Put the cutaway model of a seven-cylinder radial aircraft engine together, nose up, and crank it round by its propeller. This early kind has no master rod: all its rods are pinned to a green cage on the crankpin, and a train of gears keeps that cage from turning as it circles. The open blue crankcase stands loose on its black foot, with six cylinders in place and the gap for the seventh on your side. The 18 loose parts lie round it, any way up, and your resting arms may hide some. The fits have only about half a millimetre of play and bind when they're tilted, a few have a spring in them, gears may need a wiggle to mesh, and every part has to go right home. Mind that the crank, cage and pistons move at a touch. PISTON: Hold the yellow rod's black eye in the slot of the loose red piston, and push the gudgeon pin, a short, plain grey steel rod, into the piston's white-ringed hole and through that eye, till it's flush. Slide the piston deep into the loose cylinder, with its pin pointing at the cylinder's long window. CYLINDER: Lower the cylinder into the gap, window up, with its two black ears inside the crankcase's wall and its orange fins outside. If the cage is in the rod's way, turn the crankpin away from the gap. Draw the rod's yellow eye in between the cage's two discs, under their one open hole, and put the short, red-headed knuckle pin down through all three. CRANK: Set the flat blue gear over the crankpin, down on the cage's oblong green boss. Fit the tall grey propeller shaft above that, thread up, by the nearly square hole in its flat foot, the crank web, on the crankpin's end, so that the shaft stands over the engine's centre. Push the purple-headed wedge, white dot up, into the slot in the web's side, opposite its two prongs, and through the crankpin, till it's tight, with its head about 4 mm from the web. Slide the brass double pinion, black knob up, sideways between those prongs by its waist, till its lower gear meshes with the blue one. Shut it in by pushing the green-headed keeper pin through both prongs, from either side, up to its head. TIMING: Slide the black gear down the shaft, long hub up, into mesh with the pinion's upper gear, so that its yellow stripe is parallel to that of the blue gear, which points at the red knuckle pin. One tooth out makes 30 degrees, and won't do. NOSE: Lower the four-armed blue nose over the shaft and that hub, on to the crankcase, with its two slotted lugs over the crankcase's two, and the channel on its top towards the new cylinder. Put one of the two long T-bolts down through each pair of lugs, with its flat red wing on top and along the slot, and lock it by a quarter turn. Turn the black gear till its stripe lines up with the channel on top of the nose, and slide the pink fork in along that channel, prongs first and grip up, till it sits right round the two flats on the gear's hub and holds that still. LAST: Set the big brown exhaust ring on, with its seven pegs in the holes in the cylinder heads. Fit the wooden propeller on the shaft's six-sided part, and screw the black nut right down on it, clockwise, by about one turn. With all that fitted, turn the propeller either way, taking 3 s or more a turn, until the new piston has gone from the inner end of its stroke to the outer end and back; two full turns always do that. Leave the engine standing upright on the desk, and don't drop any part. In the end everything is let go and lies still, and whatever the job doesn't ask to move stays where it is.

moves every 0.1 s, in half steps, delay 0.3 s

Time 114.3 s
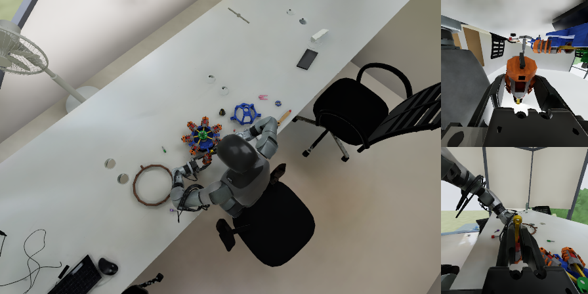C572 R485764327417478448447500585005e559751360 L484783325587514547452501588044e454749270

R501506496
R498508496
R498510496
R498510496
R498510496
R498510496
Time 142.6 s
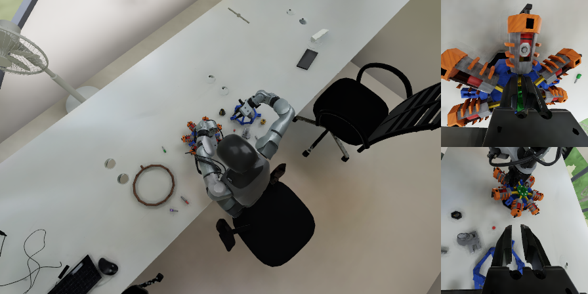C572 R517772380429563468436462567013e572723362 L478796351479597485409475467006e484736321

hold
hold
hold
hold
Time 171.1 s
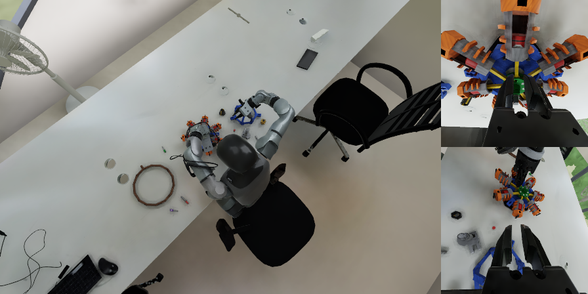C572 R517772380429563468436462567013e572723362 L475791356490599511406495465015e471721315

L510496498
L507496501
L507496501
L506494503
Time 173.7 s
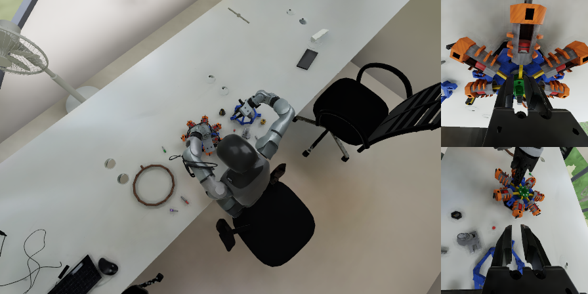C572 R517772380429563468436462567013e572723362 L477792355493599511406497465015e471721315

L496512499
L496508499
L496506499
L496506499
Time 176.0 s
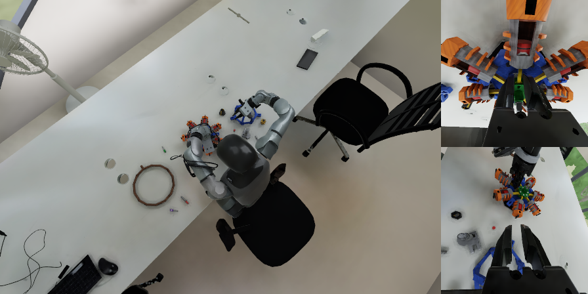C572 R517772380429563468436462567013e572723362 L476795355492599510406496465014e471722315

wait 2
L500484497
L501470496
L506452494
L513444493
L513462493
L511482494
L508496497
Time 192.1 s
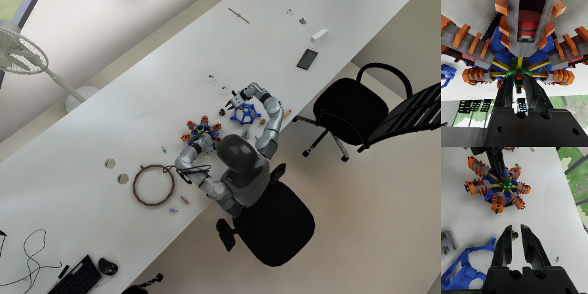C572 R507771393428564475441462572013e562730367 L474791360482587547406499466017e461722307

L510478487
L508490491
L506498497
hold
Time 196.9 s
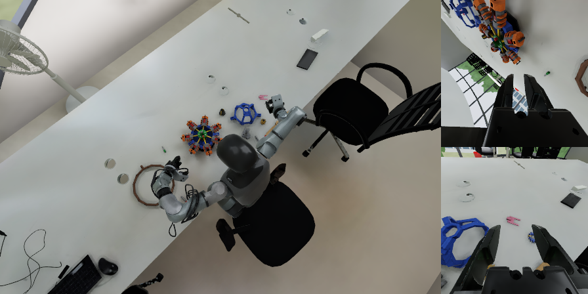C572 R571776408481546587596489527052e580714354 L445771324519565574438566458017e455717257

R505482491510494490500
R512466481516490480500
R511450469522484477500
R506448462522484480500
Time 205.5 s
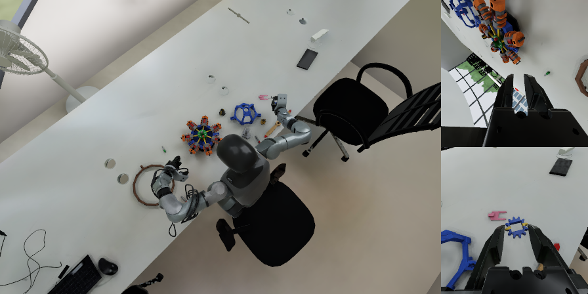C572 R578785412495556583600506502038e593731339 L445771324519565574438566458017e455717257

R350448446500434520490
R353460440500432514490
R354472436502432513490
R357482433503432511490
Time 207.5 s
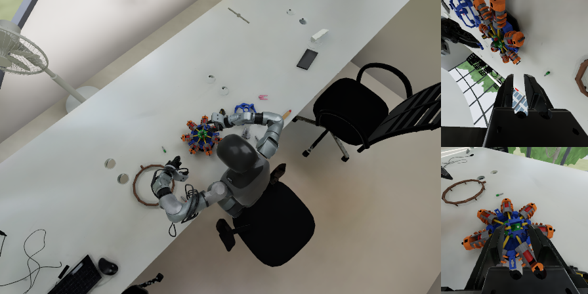C572 R478777366413549494496505600038e564746362 L445771324519565574438566458017e455717257

R494490500
R491486497
R491486497
R491486497
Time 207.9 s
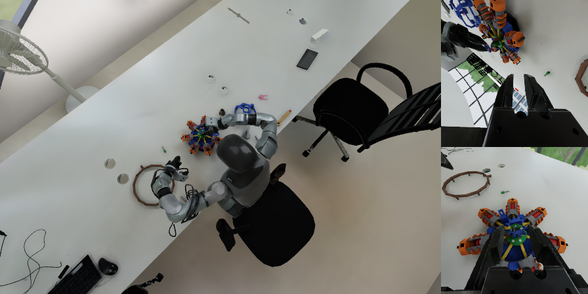C572 R474780364415552490490502599038e558748363 L445771324519565574438566458017e455717257

R493488496
R494490497
R494492497
R496494499
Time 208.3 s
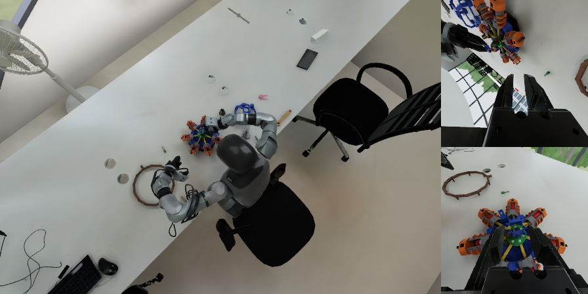C572 R473779364415551490489501599038e557748363 L445771324519565574438566458017e455717257

R497496500
hold
hold
R500502500
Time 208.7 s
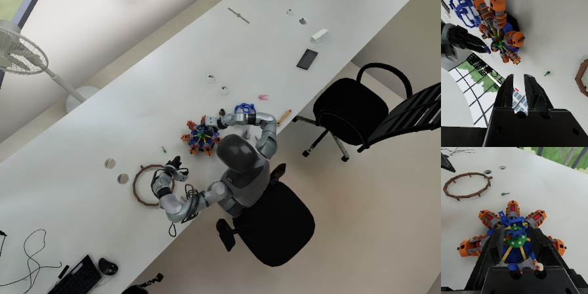C572 R473779364414551490489501599038e557748363 L445771324519565574438566458017e455717257

R500506500
R500508500
R501514501
R504518501
R504518501
R504518501499502499490
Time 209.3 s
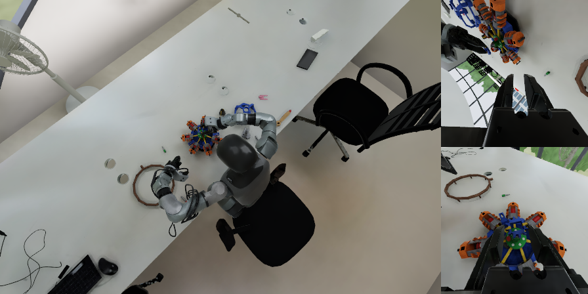C572 R472778364414549490488501599038e557748363 L445771324519565574438566458017e455717257

R504518501
R504518501
R504514501
R506512500
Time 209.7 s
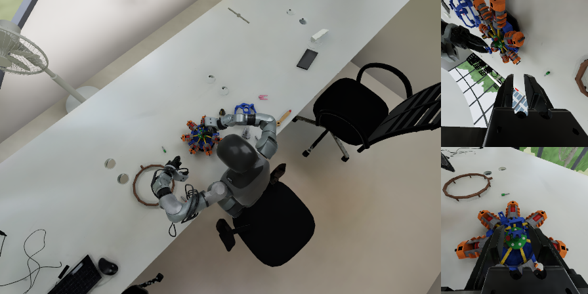C572 R472780364413549490489501599038e557749362 L445771324519565574438566458017e455717257

R506510500
R506510500
R504510501
R504510501
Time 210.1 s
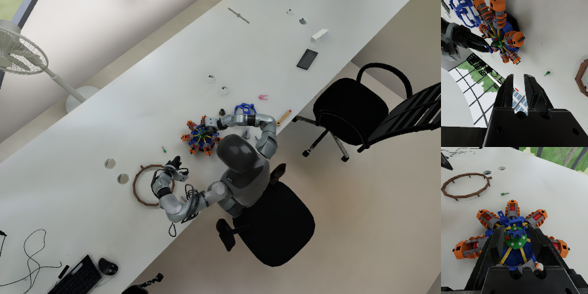C572 R472781364413549490489501599038e557750362 L445771324519565574438566458017e455717257

R504506501
R501504499
hold
hold
hold
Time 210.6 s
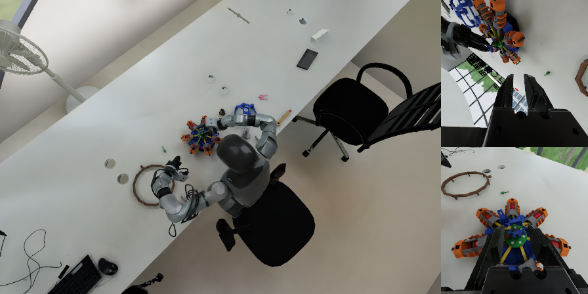C572 R473782364414550490489501599038e557750362 L445771324519565574438566458017e455717257

R500504500
R500506500
R501508501501502501490
R500506500
R500506500
R497506500
R499508501
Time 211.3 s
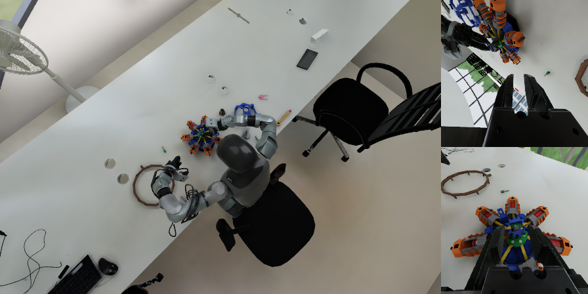C572 R473783364414550490490501599038e557750362 L445771324519565574437566458017e455717257

R500508500
R500508500
R500508500
R500508500
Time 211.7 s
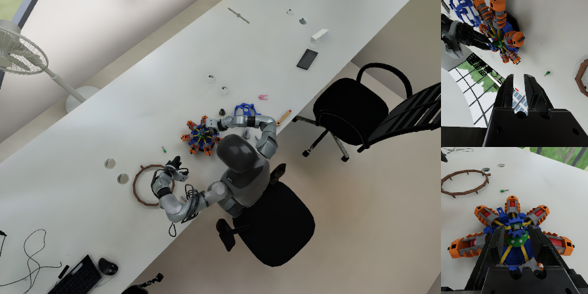C572 R473784364414550491490501600038e557751361 L445771324519565574437566458017e455717257

R500508500
R500508500
R500508500
R500508500
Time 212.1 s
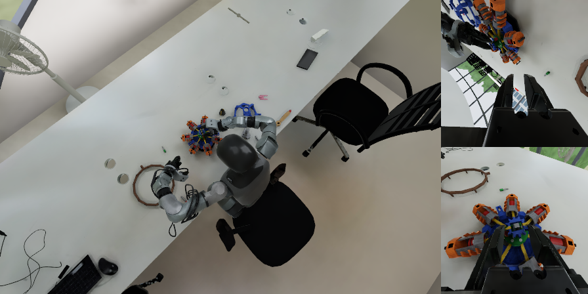C572 R473786364414550491490501600038e557752361 L445771324519565574437566458017e455717257

R499508499
R499508499
R500510500
R500508500
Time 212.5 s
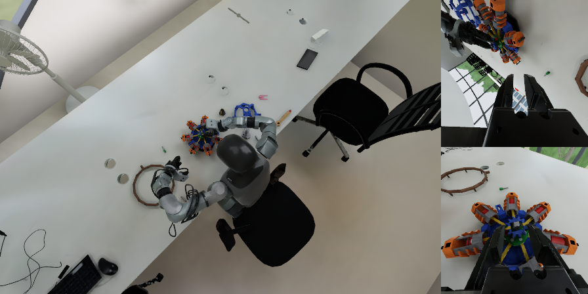C572 R473787364413549491490501600038e557752360 L445771324519565574437566458017e455717257

R500508500
R500504500
R501504499
R501504499
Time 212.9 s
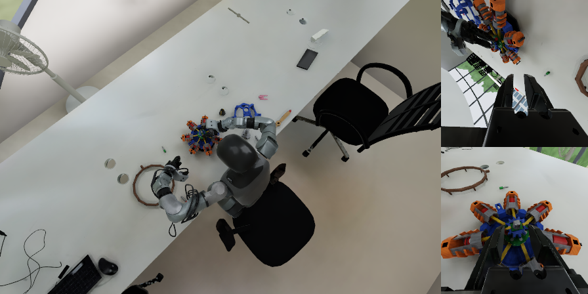C572 R473788364413549491490501599038e557753360 L445771324519565574437566458017e455717257

R501504499
R501504499
R501504499
R501504499
R501504499
R503504500
R503504500
R503504500
R503504500
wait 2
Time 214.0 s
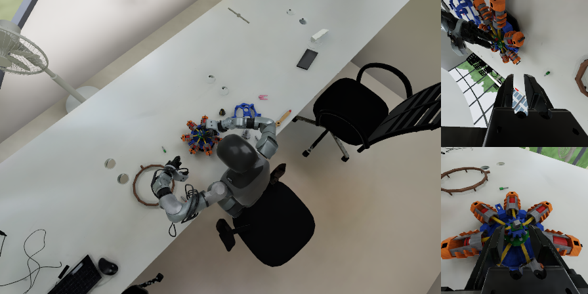C572 R473788364413548491490501599038e557753360 L445771324519565574437566458017e455717257

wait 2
R501500501501500499514
R501498501501500499506
R500498500501500499509
R499494499
R497494500
R499494499
R499494499
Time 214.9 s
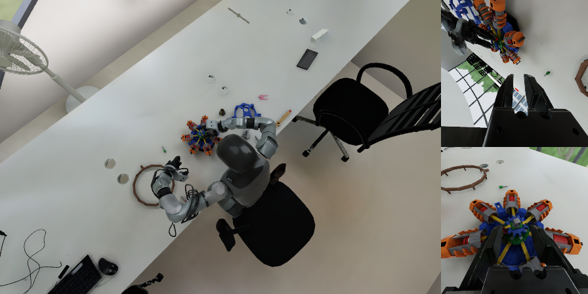C572 R473789364414550492491500600047e557753360 L445771324519565574437566458017e455717257

R497494500
R503492500
R507490501
R510488501
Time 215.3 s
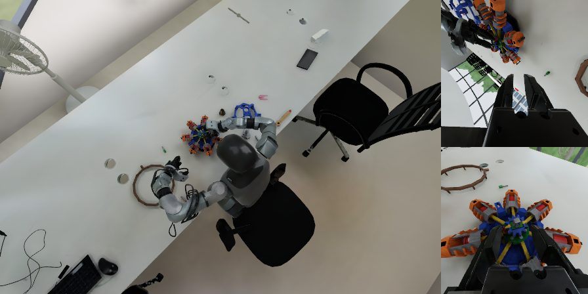C572 R473789364414550492490500600047e557753360 L445771324519565574437566458017e455717257

R507484501
R503478503499500507500
R500480503499500507500
R497482503499500507500
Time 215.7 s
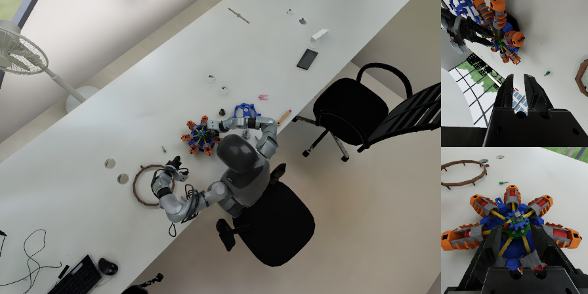C572 R476789364415552491490500599047e559752360 L445771324519565574437566458017e455717257

R509474503500500508500
R520468505500500508500
R513468504502500507500
R497472500500500508500
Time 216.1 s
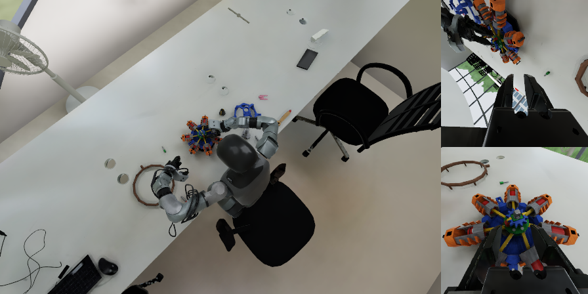C572 R478789364415552491490501599047e561751360 L445771324519565574437566458017e455717257

R490480499500500508500
R492484503502500507500
R492486503500500506500
R492486503500500506500
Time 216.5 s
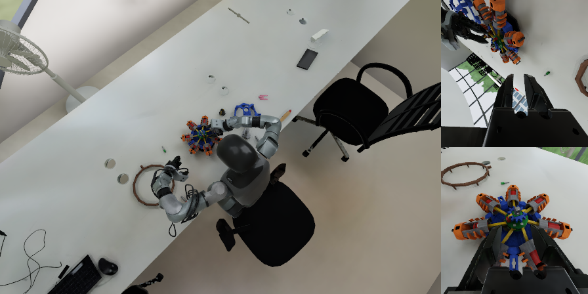C572 R480787364415552491489501599047e563750360 L445771324519565574437566458017e455717257

R493488504
R494490503
R497494503
hold
hold
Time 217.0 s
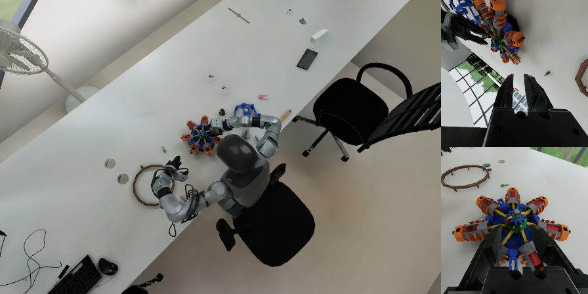C572 R480785365414550491490500599047e563749360 L445771324519565574437566458017e455717257

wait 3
R518488490503496497500
R536476482507490493500
R552466469507484490500
R554464461505482489500
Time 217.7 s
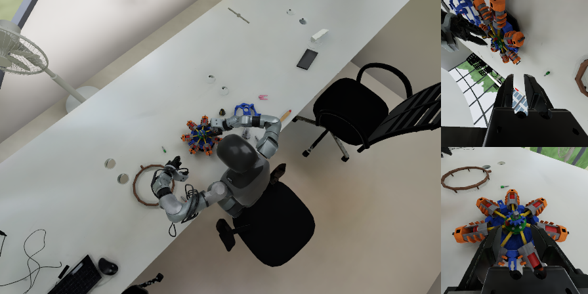C572 R480784365414550491489500599047e565747361 L445771324519565574437566458017e455717257

R556462459505480489500
R556462459505480489500
R559464462507480487500
R560464463507478487500
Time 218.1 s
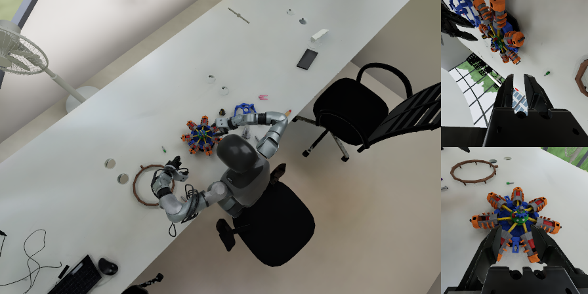C572 R490778361418556486480495598047e571738361 L445771324519565574437566458017e455717257

R560466466510474487500
R562468470510472487500e513390471
R560470475511472486500
R555468477511470488500
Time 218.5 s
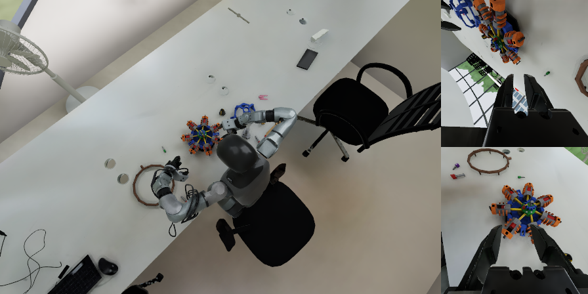C572 R501772356427565481467491594047e576722358 L445771324519565574437566458017e455717257

R549470483511468491500
R562486490507472487500
R554504499505482486486
R540514502501494487486
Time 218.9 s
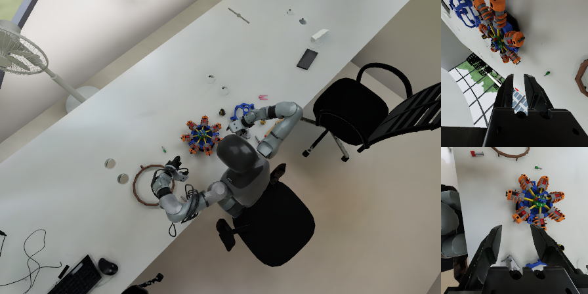C572 R512767352438574474448487585047e573702352 L445771324519565574437566458017e455717257

R548524505502490480490
R561520511511480477500e518506490
R580536524519466468500
R593556530522460463500
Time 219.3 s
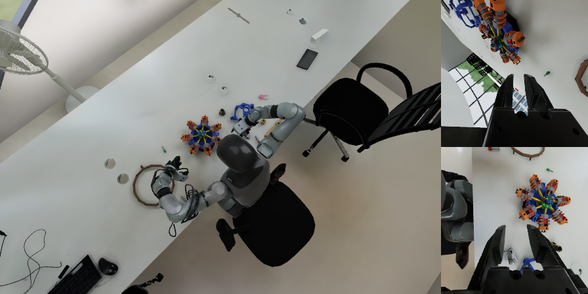C572 R518766351445578470438487578034e573698349 L445771324519565574437566458017e455717257

R581570536520464464500
R560568538518470473500
R541568541515478478500
R532566545514484480500
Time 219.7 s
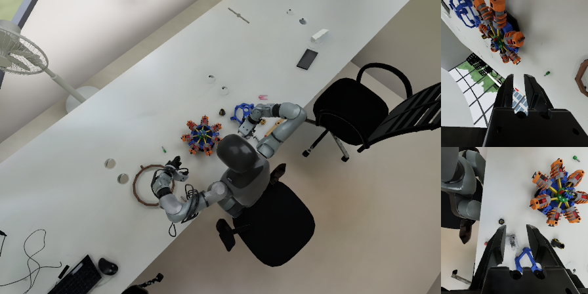C572 R530772354467589469420490559033e575702350 L445771324519565574437566458017e455717257

R528566546514486480500
R527566545514486480500
R528566543514486483500
R525564543514488483500
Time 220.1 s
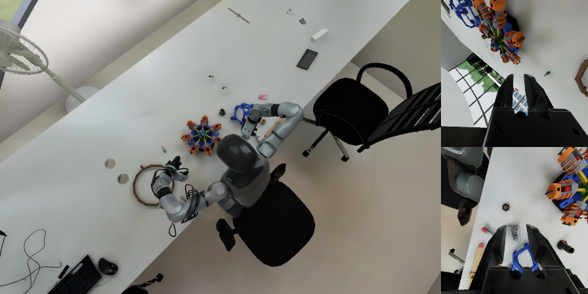C572 R533783359478593471412494546033e577712356 L445771324519565574437566458017e455717257

R523542531510494487500
R519524515504498490500
R519508507501500493500
R514508502
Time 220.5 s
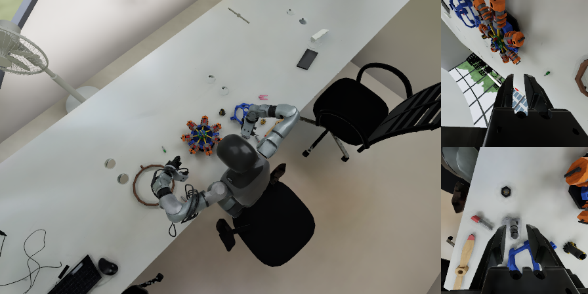C572 R534793365486596476408497538033e577722359 L445771324519565574437566458017e455717257

R511506500
R510506501
R508506500
R507504501
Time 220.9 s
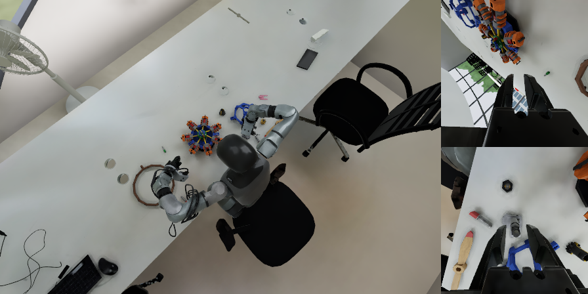C572 R536793366488596476407498538033e577723359 L445771324519565574437566458017e455717257

R504502501
R501502499
hold
hold
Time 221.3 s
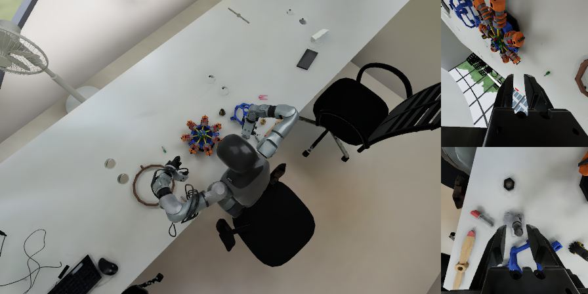C572 R536793366489597476408499538033e577724359 L445771324519565574437566458017e455717257

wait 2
R499506499
R497514497503498500500
R498518496
R500516497
R498514496501498501500
R497508497
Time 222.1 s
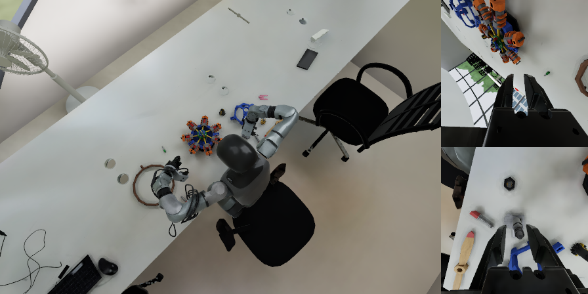C572 R537796366490597477408499538033e577725359 L445771324519565574437566458017e455717257

R497508497
R499508499
R498510496501498501500
R500510497
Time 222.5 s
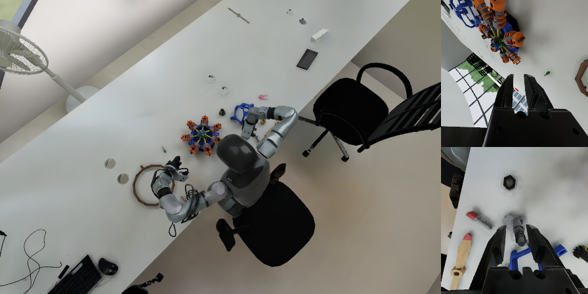C572 R536797366489597478407499538033e577726359 L445771324519565574437566458017e455717257

R499510499
R497510497
R499508499
R500506500
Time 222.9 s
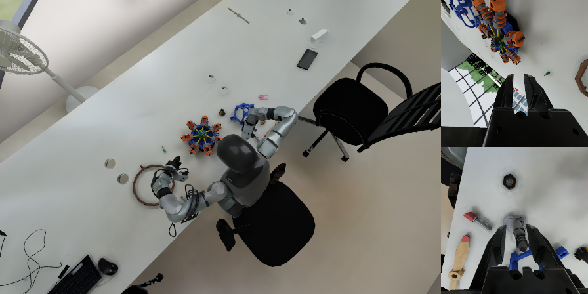C572 R536799365489597478407498537033e577727359 L445771324519565574437566458017e455717257

R499508499
R499508499
R499510499
R499508499
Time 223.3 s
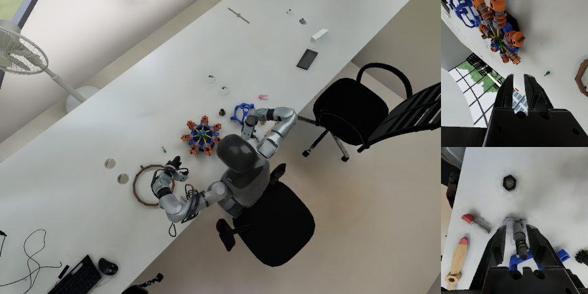C572 R536800365489597478407498537033e576729359 L445771324519565574437566458017e455717257

R499510499
R500506500
hold
hold
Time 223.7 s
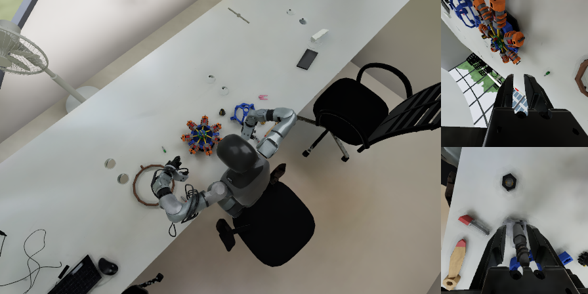C572 R536802364489597478407498537033e576730360 L445771324519565574437566458017e455717257

hold
hold
R500500500500500500467
R500500500500500500467
R500500500500500500481
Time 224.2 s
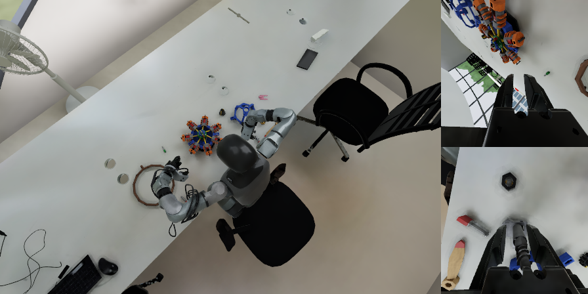C572 R536802364489597478407498537033e576730360 L445771324519565574437566458017e455717257

R500500500500500500484
R500500500500500500484
R500500500500500500484
hold
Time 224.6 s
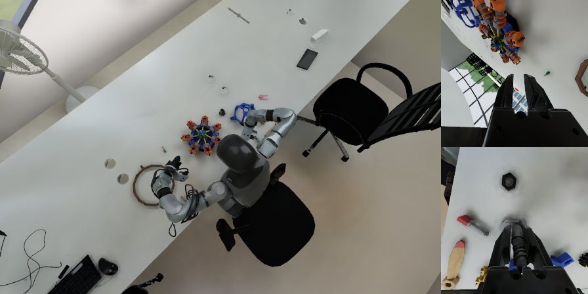C572 R536802364489597478407498537017e576729359 L445771324519565574437566458017e455717257

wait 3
R499474499
R496448499
R479426496499506501490
R462424494497510503490
R453424494497514503490
R455426495496516502490
R453426494496516502490
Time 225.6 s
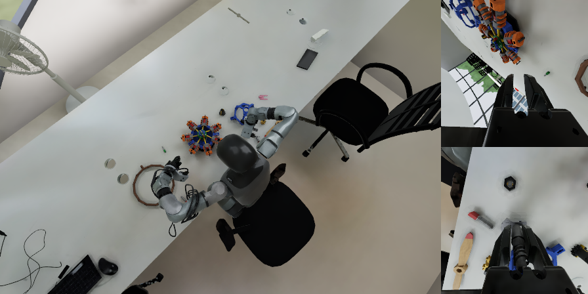C572 R534793365490597479408498539017e576724359 L445771324519565574437566458017e455717257

R453428494496518502490
R442432494497520500490
R432438493497524500490
R418450493499528501490
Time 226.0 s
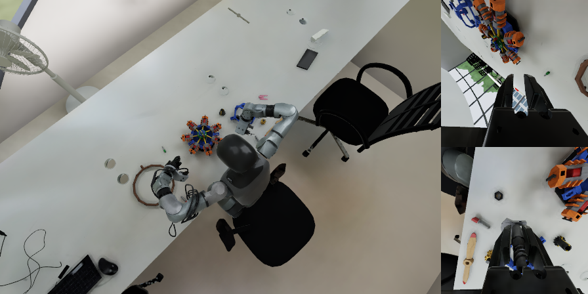C572 R527781365487597479412499547017e574722361 L445771324519565574437566458017e455717257

R415458496499534499490
R401478497500538497490
R393490503500544497490
R388506507501548496490
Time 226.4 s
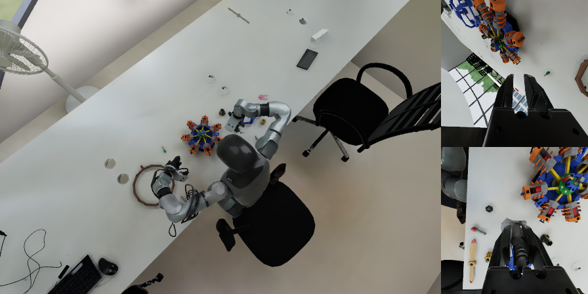C572 R512771362483596478419498558017e563726365 L445771324519565574437566458017e455717257

R388514510501548496490
R396516511504542498490e391496484
R404514514504538501490e406494477
R418510510501532501490
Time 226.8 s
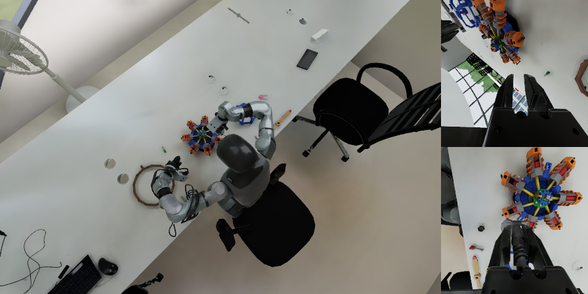C572 R492771360481596481433502574017e543730368 L445771324519565574437566458017e455717257

R422510503499528501490
R449498507503520503490
R473490511504510504490
R489484512504504504490
